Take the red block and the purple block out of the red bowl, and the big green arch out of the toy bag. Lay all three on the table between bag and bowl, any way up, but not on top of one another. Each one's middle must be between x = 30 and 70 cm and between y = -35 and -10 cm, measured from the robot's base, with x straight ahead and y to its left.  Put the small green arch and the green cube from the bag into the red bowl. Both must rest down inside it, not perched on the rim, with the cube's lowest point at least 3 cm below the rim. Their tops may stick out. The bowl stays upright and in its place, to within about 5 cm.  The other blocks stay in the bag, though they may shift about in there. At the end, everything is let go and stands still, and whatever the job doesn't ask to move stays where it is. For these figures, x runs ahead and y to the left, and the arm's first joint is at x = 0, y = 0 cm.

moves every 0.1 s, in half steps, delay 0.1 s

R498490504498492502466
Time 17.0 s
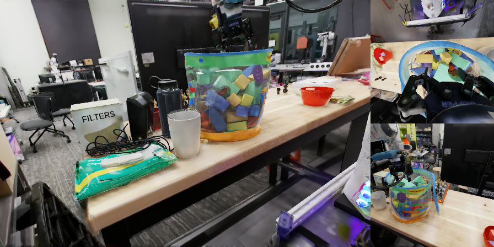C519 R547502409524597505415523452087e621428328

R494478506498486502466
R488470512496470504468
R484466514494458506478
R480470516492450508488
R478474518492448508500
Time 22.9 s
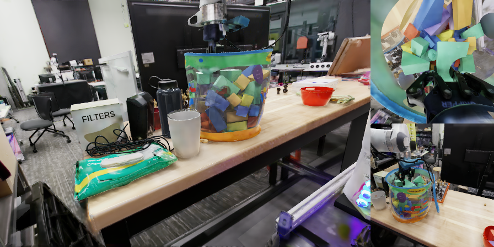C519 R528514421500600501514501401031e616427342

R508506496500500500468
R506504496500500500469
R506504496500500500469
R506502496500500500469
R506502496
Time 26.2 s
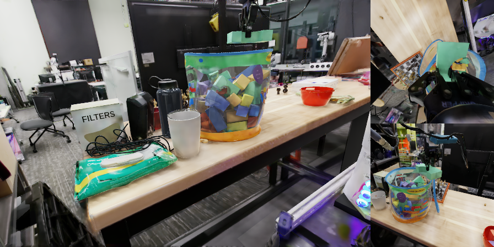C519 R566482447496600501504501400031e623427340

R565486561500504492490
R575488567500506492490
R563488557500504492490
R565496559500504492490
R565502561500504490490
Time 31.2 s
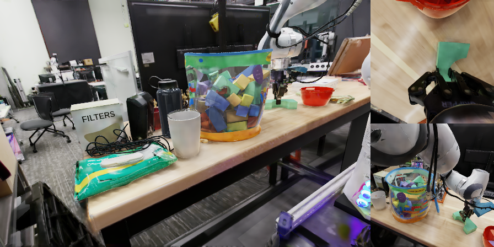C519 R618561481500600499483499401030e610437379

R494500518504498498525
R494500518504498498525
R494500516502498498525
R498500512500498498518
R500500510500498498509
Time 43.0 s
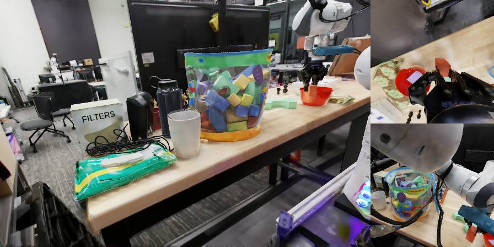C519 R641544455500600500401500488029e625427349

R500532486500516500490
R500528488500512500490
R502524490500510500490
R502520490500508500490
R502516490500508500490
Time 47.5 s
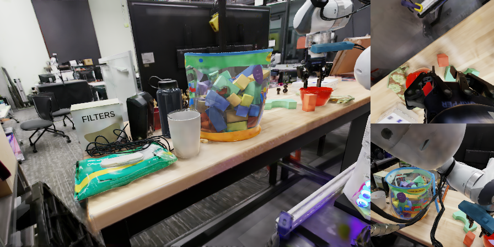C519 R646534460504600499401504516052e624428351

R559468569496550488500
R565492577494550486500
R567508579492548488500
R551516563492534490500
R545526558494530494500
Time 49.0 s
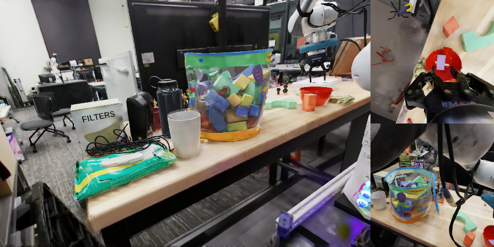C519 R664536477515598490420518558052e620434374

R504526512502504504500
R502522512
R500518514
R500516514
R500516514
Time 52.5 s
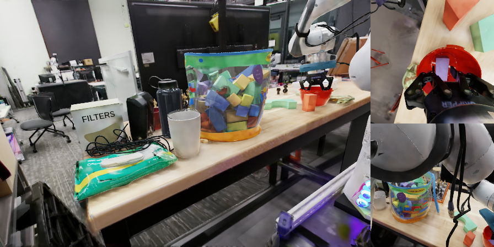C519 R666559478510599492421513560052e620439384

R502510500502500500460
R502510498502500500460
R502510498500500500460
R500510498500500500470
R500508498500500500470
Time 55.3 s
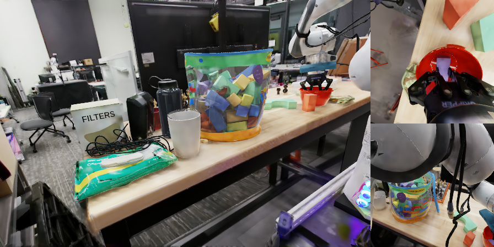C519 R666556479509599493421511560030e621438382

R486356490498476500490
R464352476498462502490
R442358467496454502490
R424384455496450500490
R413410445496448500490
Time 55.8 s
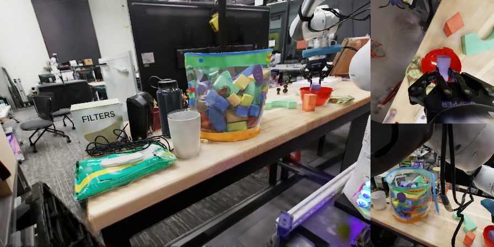C519 R660539477509599495410510543030e621433373

R433440449498462500490
R433460443496460500490
R433470439496458500490
R427480437498450500490
R419484435498448500490
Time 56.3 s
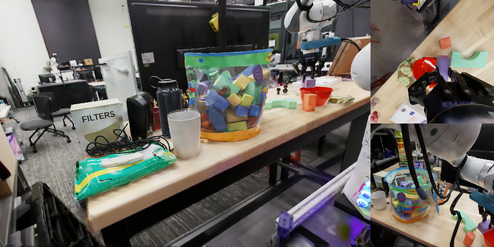C519 R646535470508600495402509516030e621430362

R419490437500446500490
R421496439502446500490
R425506441504446500490
R429512443504446500490
R452504457506462500490
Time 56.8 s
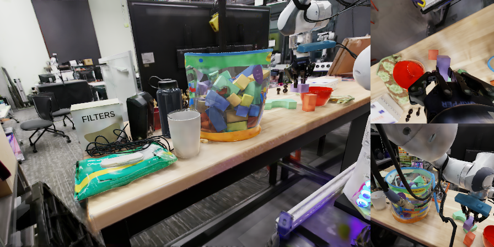C519 R630540460508600495402507483030e621428353

R454508461506462500490
R454514463504460500490
R462510468504466500490
R462522470504468500490
R466526474504468500490
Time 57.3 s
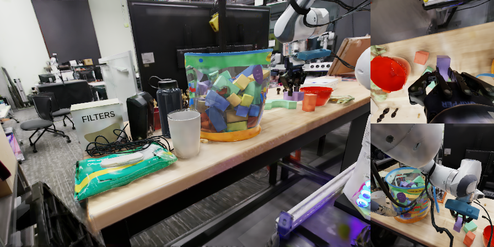C519 R621547453507600497408506462030e621427349

R474520480504474500490
R482520486504478500490
R490518494506480500490
R494516500506482498490
R498516504504488498490
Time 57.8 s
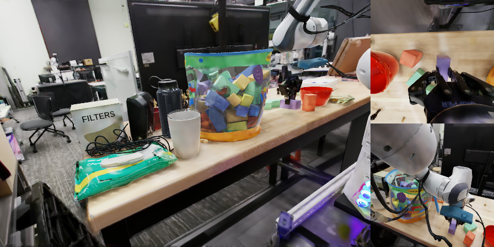C519 R617555449506600498414505450030e621427350

R500512508504492498490
R502510512504494498490
R502506514
R502506514
R502504516
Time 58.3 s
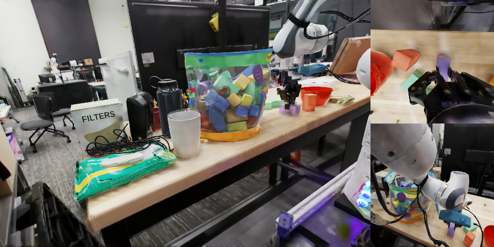C519 R616560448506600499415505447030e620427351

R502502516
R502498516
R502498514
R504496514
R504496514
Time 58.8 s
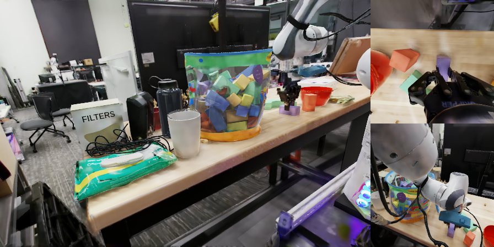C519 R616560448506600499415505447030e620428352

R504496514502498498530
R504496514502498498530
R504496512500498498530
R504494510500500498523
R502490510500500498514
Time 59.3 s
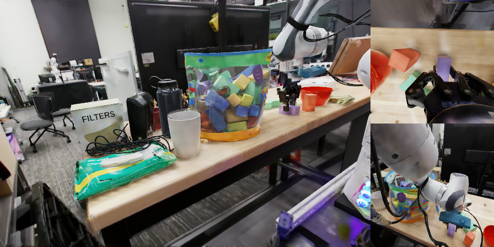C519 R616561449507600500416505446057e620428353

R502488510500500498505
R500490504
R500494500
R500498494
R500500492
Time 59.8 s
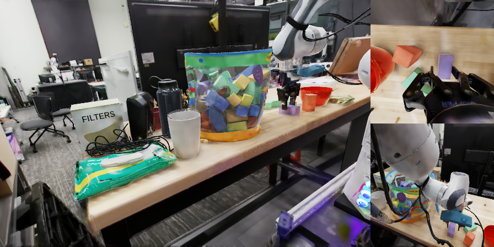C519 R617560451507600501416506446060e620428354

R500500494
R500498496
hold
hold
hold
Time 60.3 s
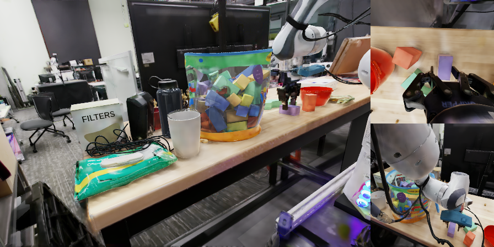C519 R617560450507600500416506446060e620428354

hold
hold
R498472498
R498444498500498502500
R494398498500488506500
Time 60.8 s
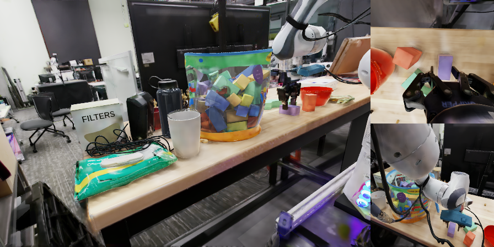C519 R617557450508600498416506446060e621428350

R490362494498480510500
R480338486496470514500
R472330480496464516500
R456336472494460520500
R444344469494456522500
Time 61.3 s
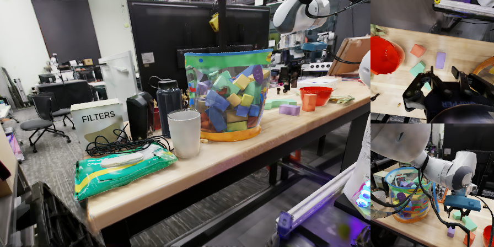C519 R614529449503600496426500433060e626427339

R428356463492452524500
R418364461490450524500
R404376455490448524500
R393384453490446524500
R383396447490446526500
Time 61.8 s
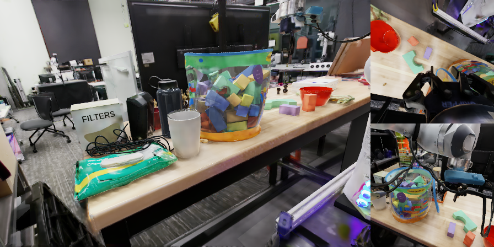C519 R602506441495599489445488417060e630428332

R377404443488444526500
R387420449490450524500
R398434455492456522500
R408444461492460520500
R432462473494470516500
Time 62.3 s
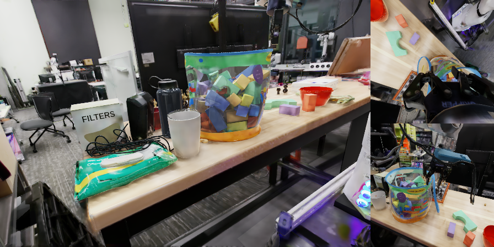C519 R583491431488597481471478407060e631428332

R428472475494470516500
R420480473494468516500
R406484469492466518500
R424490479494472514500
R420500479494472514500
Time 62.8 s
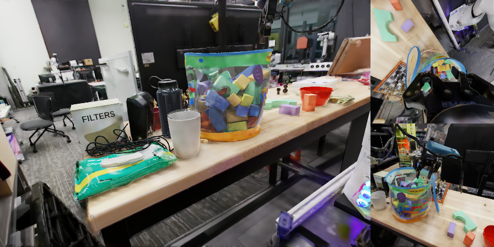C519 R571487424486596475488473404060e631428334

R416510477494472514500
R406518471492468516500
R420516479494474514500
R418522479494474514500
R416526479496474516500
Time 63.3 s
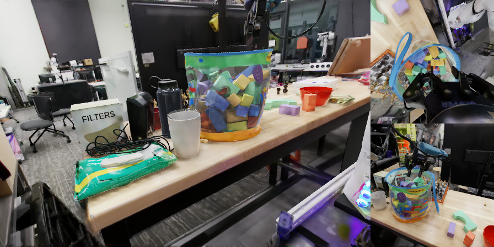C519 R557489417486594468504468405060e628428337

R406530475496474518500
R420526485498480516500
R424536483498480516500
R430540483498482516500
R432544481498482516500
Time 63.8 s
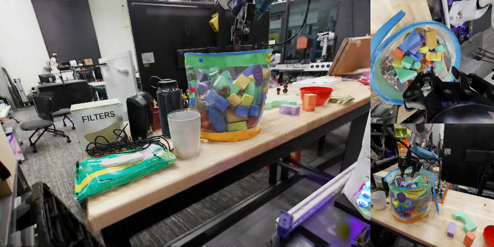C519 R546493412486592464516466407060e625427340

R442540485498486516500
R452540487500488514500
R460538490500490514500
R464534492500492514500
R468532492500492514500
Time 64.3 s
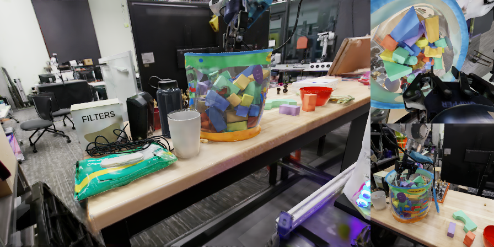C519 R541498409487591462522465409060e623427341

R468530494500494514500
R472526496502494512500
R474526496502494512500
R474526496502494512500
R474528496500494512500
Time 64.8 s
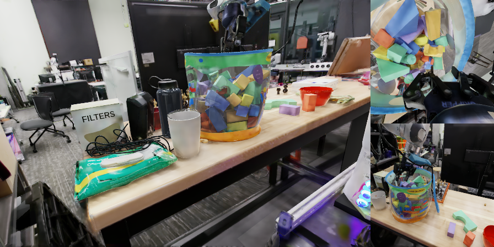C519 R539501407487591461525465410060e623427341

R476524498500496512500
R478520502500498512500
R478516504502498512500
R478514504502498512500
R480512504502498512500
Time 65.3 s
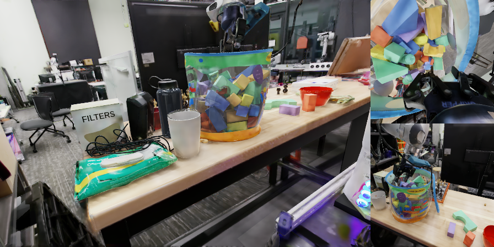C519 R539502407486591460525465410060e623427342

R480512504502498512500
R486512502502498510500
R492508502500498506500
R496504500
hold
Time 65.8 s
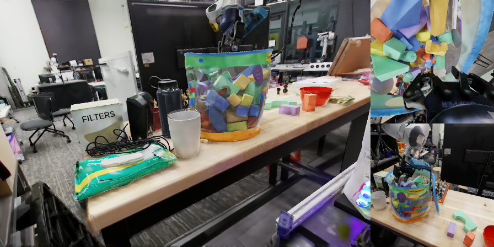C519 R536504407483590461528466410060e623427342

hold
hold
hold
hold
hold
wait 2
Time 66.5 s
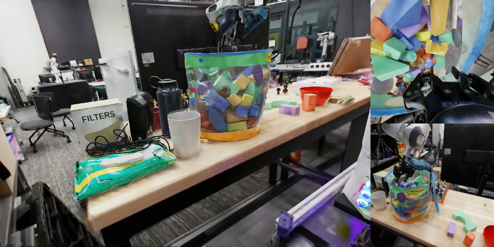C519 R536504407483590461528466410060e623427341

hold
R498522490
R494548480
R490572470
R488588462
R490582464
R490572468
R492552476
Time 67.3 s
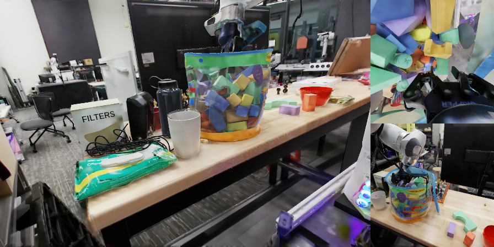C519 R534518401483590460528466410060e622427341

R492540480
R494524486
R494512490
R496506494502500500460
R496502494502500500460
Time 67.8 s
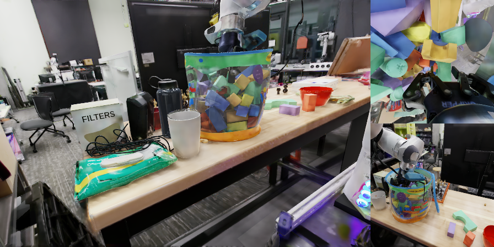C519 R534521400483590460528466410057e622427341

R496502494502500500460
R496502494502500500460
R498502496500500500462
R500502496500500500466
R500502496500502500466
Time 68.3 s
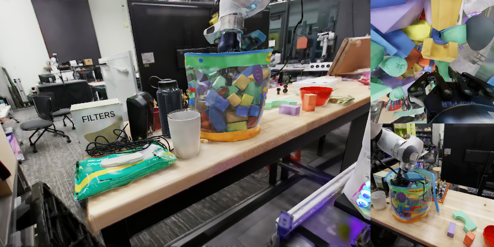C519 R533522400483590461528466410034e622427341

R502500498500502500466
hold
hold
hold
hold
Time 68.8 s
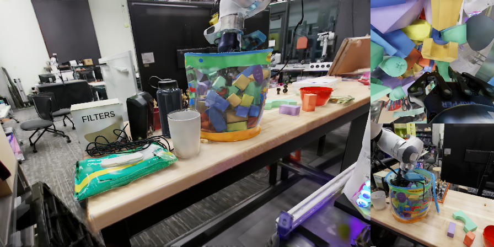C519 R533522400482590461528466410034e622427341

R490478504
R480454510
R468430518
R460410522
R470426518
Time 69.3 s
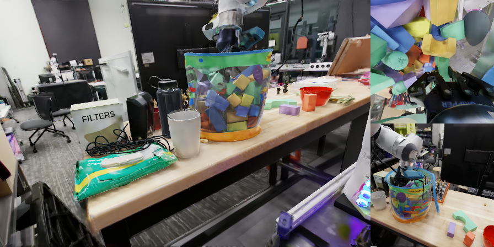C519 R530516401481591462527468409034e623427341

R482452516
R492478512496496496490
R498492508496496494490
R498496508494496494490
R498496508496496494490
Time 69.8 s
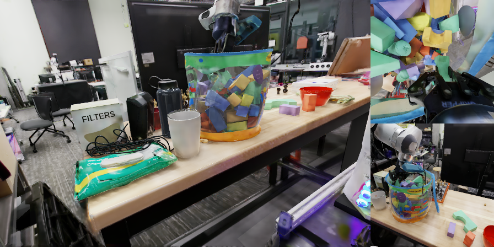C519 R528510401481590462527468409033e622427341

R498496510496498496490
R498498510
R502498508
R504498506
R504498502
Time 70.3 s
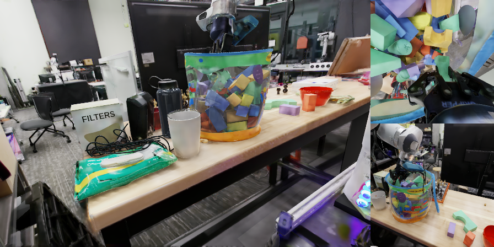C519 R527510403483590460527466410033e620427343

R504498500
hold
R502500496
R502500496
R502500496
R502500496
R504500498
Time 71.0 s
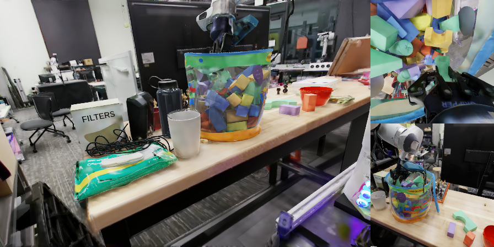C519 R527509403483590460527466410033e619427343

R504500498
R504500498
R504500498
R502502498
R502504498
R502504498
hold
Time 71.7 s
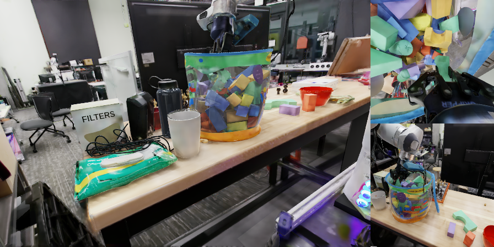C519 R528509402482590460528466410033e620427343

hold
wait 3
R494478510502500500490
R490456518
R490432526502500498490
R490414530502498496490
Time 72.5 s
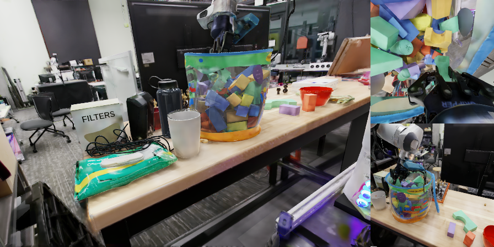C519 R527506404482591462528468410033e620427343

R508396542502500492490
R523386552502500490490
R543400556500502488490
R555420555500502488490
R563440553498502488490
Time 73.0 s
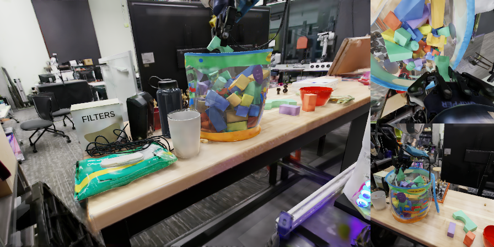C519 R534488410485592465529470409033e620427343

R546462541498502490490
R550472537498500492490
R560478537500498492490
R574480541500496492490
R560482533500498494490
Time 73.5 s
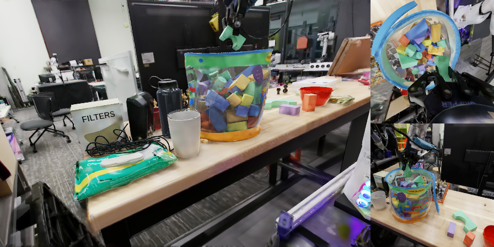C519 R547483418489594467527470408033e622427343

R564482531500498494490
R570482531500498494490
R580484533500496492490
R564486527500498494490
R566488531500498494490
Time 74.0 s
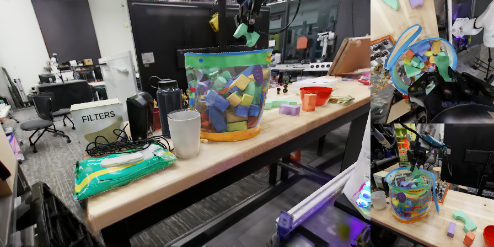C519 R560481423492594468526471408033e623427343

R570488533500498494490
R578488537502496494490
R564490531
R564490533500498494490
R568490535500498492490
